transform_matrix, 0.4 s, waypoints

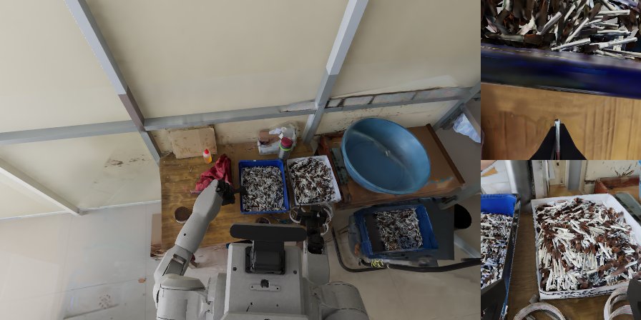R 443 -259 167, 93 -4 -36, -4 -100 2, 89. L 506 127 34, 3 -28 -96, -98 -21 3, 3. Camera -17 54 1432, 49 2 -87, 5 -100 0
right matrix: 0.359 -0.037 0.932 0.443 0.010 -0.999 -0.043 -0.259 0.933 0.025 -0.359 0.167; gripper: 0.089
left matrix: 0.210 -0.977 0.026 0.506 -0.938 -0.209 -0.275 0.127 0.274 0.034 -0.961 0.034; gripper: 0.003

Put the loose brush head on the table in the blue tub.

right matrix: 0.359 -0.038 0.933 0.442 0.010 -0.999 -0.044 -0.258 0.933 0.025 -0.358 0.166
left matrix: 0.127 -0.992 0.015 0.517 -0.960 -0.127 -0.252 0.102 0.251 0.017 -0.968 0.114; gripper: 0.000
